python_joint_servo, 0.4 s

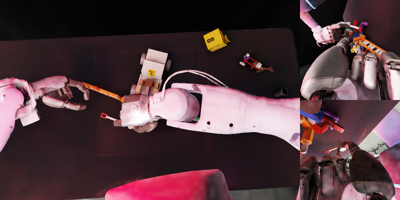R joints 89 -30 -15 101 -111 11 10, 332 73 138, -9 17 -98, -49 -87 -11, 16, tips -49 -76 197, -45 -100 197, -28 -75 101, -8 -76 93, 11 -84 84. L joints 72 -61 6 78 -58 38 10, 420 207 155, -50 -71 -50, 79 -13 -60, 27, tips -48 77 195, -46 114 194, -28 79 97, -7 80 91, 12 87 82. Camera 240 24 946, 20 -2 -98, -11 -99 0
right.servo_j([1.562, -0.531, -0.256, 1.756, -1.930, 0.190, 0.176])
right.gripper.move(0.016)
right.move_thumb(-0.049, -0.076, 0.197)
right.move_index(-0.045, -0.100, 0.197)
right.move_middle(-0.028, -0.075, 0.101)
right.move_ring(-0.008, -0.076, 0.093)
right.move_little(0.011, -0.084, 0.084)
left.servo_j([1.254, -1.061, 0.102, 1.358, -1.013, 0.659, 0.180])
left.gripper.move(0.027)
left.move_thumb(-0.048, 0.077, 0.195)
left.move_index(-0.046, 0.114, 0.194)
left.move_middle(-0.028, 0.079, 0.097)
left.move_ring(-0.007, 0.080, 0.091)
left.move_little(0.012, 0.087, 0.082)

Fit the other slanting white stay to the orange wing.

right.servo_j([1.603, -0.491, -0.234, 1.670, -1.902, 0.218, 0.271])
right.gripper.move(0.000)
left.servo_j([1.275, -1.042, 0.098, 1.343, -1.107, 0.648, 0.222])
left.gripper.move(0.026)
left.move_index(-0.047, 0.114, 0.194)
left.move_middle(-0.028, 0.079, 0.096)
